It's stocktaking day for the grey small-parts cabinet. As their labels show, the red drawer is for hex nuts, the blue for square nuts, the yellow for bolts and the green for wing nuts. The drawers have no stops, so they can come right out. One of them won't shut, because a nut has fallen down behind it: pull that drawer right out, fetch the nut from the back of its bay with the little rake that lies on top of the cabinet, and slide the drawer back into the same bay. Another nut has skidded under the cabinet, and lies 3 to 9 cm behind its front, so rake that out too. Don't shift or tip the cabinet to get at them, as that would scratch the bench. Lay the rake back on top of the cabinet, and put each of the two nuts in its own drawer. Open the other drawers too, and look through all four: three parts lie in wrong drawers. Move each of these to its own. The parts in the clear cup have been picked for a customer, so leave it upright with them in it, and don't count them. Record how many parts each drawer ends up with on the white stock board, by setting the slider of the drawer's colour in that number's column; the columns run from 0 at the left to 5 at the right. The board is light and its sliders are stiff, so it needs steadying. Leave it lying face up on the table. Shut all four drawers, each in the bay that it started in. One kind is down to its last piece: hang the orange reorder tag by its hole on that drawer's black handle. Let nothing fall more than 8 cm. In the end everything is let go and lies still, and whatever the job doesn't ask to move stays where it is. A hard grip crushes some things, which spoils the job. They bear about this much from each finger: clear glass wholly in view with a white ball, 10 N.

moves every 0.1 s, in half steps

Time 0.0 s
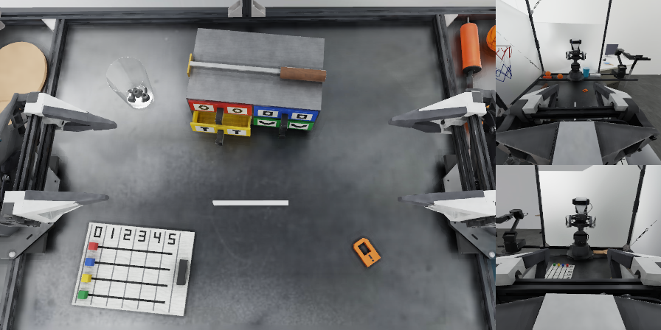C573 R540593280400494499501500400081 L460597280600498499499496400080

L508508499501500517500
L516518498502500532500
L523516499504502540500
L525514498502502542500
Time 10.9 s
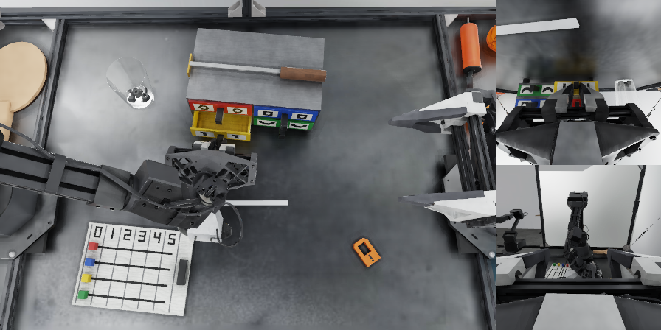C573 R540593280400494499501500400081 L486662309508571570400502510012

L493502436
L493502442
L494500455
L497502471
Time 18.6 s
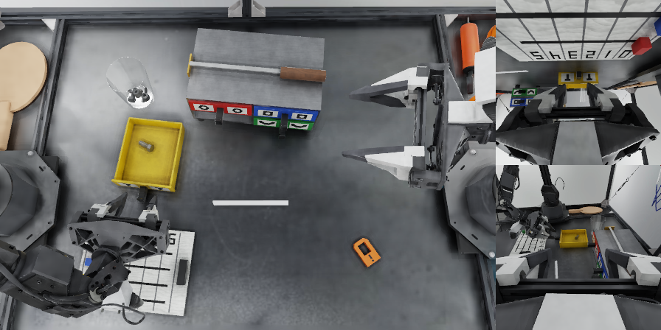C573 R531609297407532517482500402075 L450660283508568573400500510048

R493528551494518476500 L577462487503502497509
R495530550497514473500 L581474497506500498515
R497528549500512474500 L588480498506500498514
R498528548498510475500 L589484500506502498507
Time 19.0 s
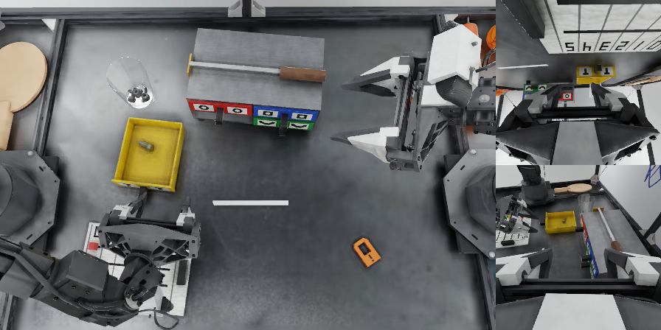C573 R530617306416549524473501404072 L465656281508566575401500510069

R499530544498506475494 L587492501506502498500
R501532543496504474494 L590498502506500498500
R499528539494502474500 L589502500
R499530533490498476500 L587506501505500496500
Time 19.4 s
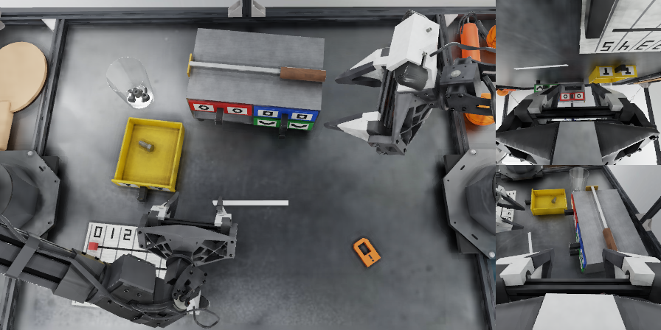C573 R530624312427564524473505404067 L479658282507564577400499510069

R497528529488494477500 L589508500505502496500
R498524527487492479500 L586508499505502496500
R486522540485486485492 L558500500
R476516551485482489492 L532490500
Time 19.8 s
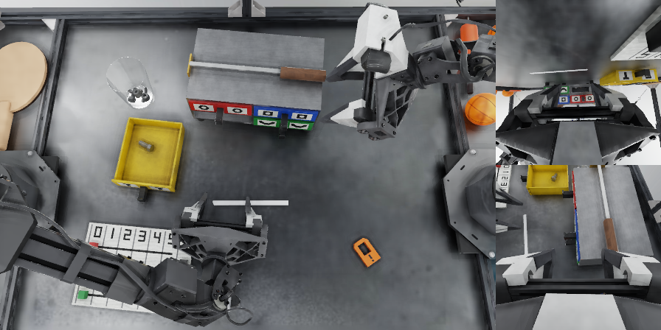C573 R529632318436576513483503401061 L490662282507562578400499510069

R479508543488490496495 L516484498
R480494541493496505495 L514482496
R479486537499498509495 L514482496
R481484538501500508500 L511484495
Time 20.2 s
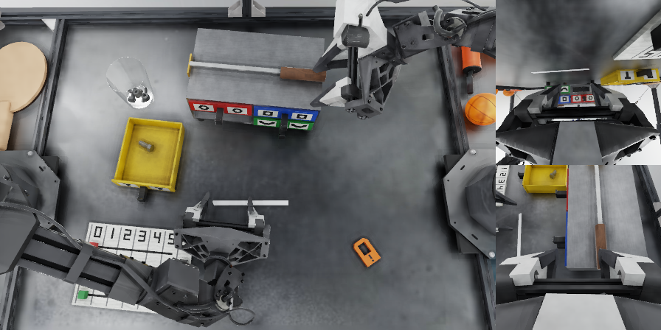C573 R526634324436577507488499401055 L491661282507562578401499510069

R488482538501502508500 L509486496
R488482529501500508500 L506490498
R490482524501500508500 L504490498
R492482523501500508500 L502492499
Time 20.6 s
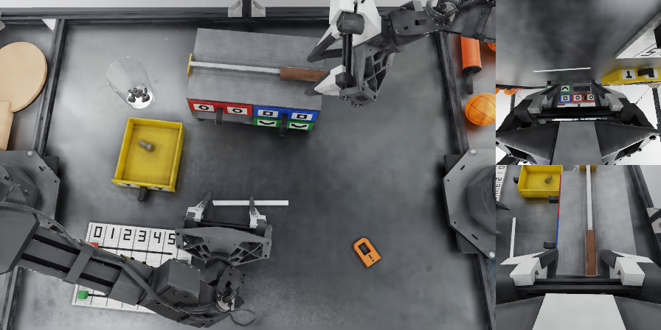C573 R524634329434575507489500401055 L491661282508562578401500510069

R491482521501500508500 L501494497
R493482520501502508500 L501494497
R491482519502502506500 L502494499
R494480516502502506500 L503496501
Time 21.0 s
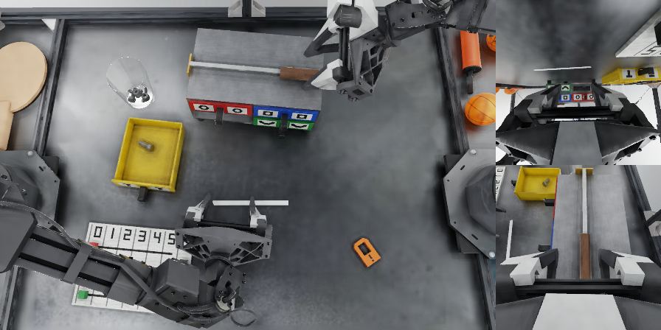C573 R522634331433574507489500401055 L492660282508562578401500510069

R498482510
R499480509
R500482506
R500482506
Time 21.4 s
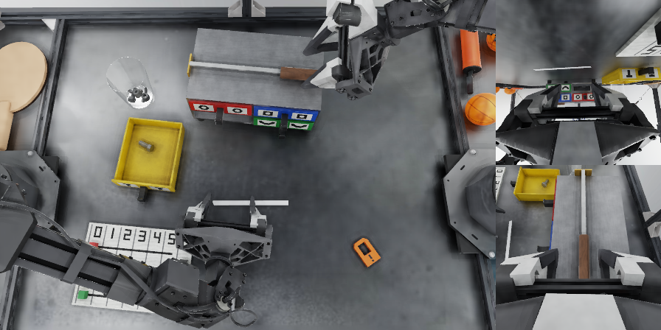C573 R522634332433574507489500401055 L492660282508562578401500510069

R500482504
R500482504
R500488500
R501492502
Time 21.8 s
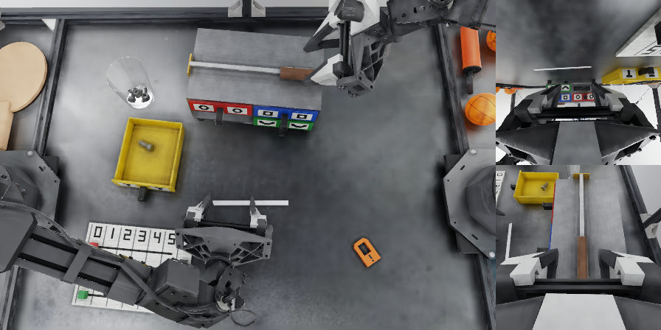C573 R522632332432573508488500401055 L492660282508562578401500510069

R498496501
hold
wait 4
R491514504500500500495 L472490505500514500500
R481528506500498500495 L447478513498528501500
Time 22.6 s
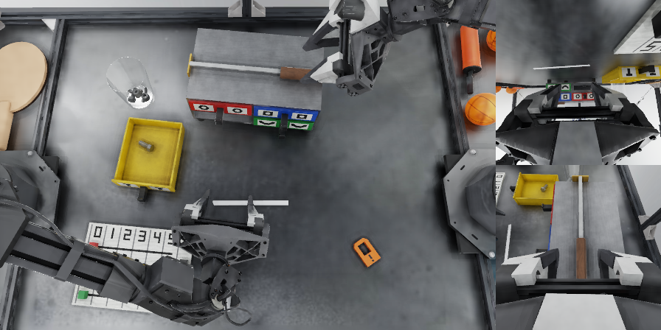C573 R522631333431572509488501401053 L491659283510562578401500512069

R481528506 L447480513499528503500
R484530502 L439480510499530503500
R484534498 L429482512502534504500
R488530496 L440486512502530504500
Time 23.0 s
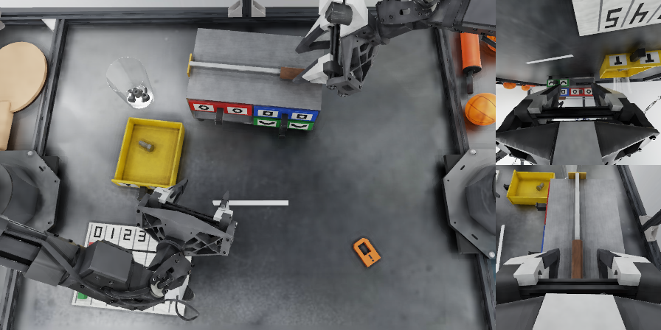C573 R519636335431572509488501401050 L481653285525563574405502530069

R493530494 L437486511500532506506
R497530493 L428486515500536506506
R499530492 L438490513500528504500
R502526490 L436490514502530506500
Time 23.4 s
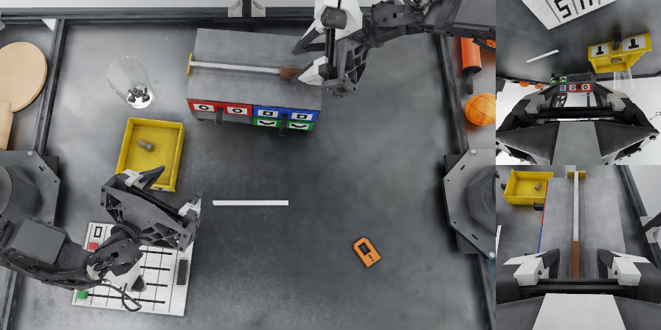C573 R518638336430571510488502401050 L471647288539564566413503549075

R504522488 L428490515503536507500
R504518488 L440494512502530506500
R504516488 L440494512500530506500
R502516488 L438498513501530508500
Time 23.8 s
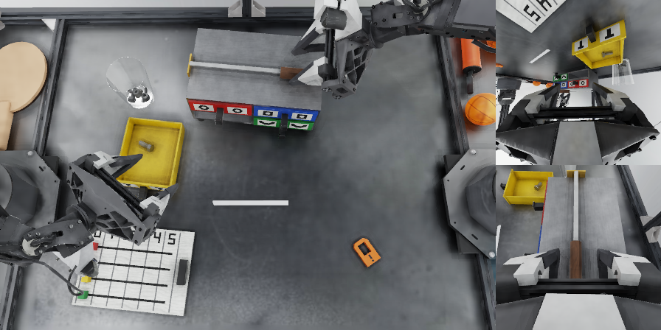C573 R518638336430571510488502401050 L462643290550564559422503563075

R504516488 L438498513501528508500
R502514490 L458508509503518507500
R500508494 L464514506503514507505
R501504497 L466514506504514509505
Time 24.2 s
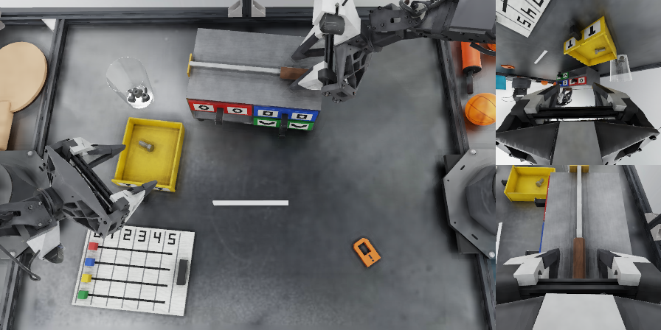C573 R518640334431572508489501401050 L454639292558564551432503573078

L466512506502514510500
L471514503502512510500
L474516504501510508500
L476518506501508508500
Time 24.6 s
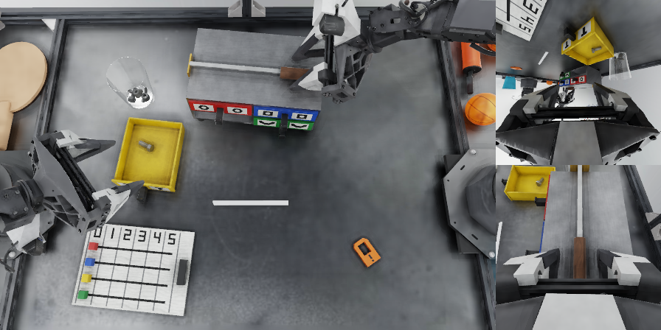C573 R518640334431572508489501401050 L451637292562564546438504578079

L478518505502506510500
L478518505504506509500
L479520507504506509500
L484522504504504509500
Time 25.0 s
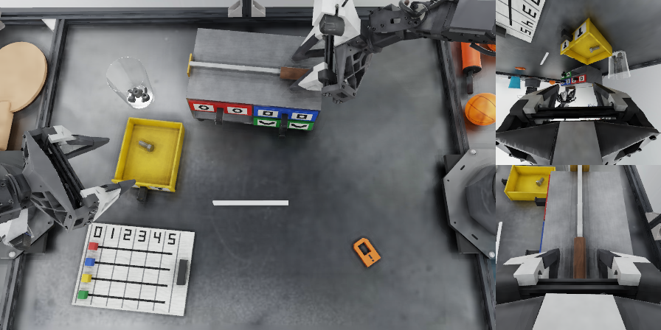C573 R518640334431572508489501401050 L448636292564564543441504581079

L488524503502500510500
L493524503502500510500
L493524503504500509500
L493524503504500509500
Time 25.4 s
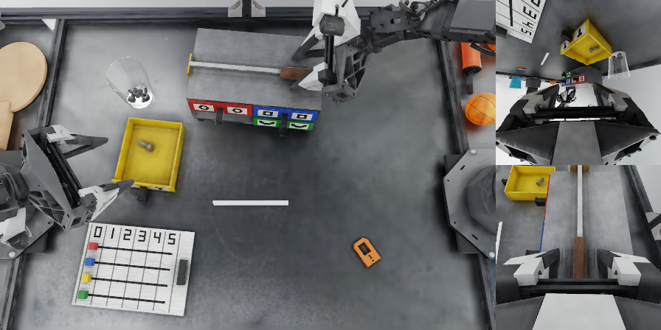C573 R518641334431572508489501401050 L448637292564564543442504581079

L494524502504500509500
L496520502504500509500
L496512502
L498506501
